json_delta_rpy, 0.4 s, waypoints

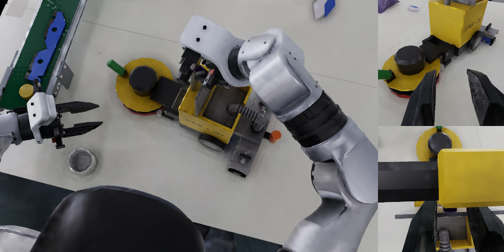R 334 3 223, 17 54 -82, 97 -23 5, 25. L 242 185 128, 48 -84 -26, -87 -50 1, 30. Camera 83 -36 761, 27 7 -96, 24 -97 0

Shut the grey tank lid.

{"right": {"position": {"x": 0.5, "y": -0.1, "z": -3.4}, "rotation": {"roll": 0.0, "pitch": 0.1, "yaw": 0.0}, "grip": 0.10}, "left": {"position": {"x": -0.2, "y": -0.1, "z": -0.1}, "rotation": {"roll": 0.0, "pitch": 0.2, "yaw": 0.1}, "grip": 0.37}}
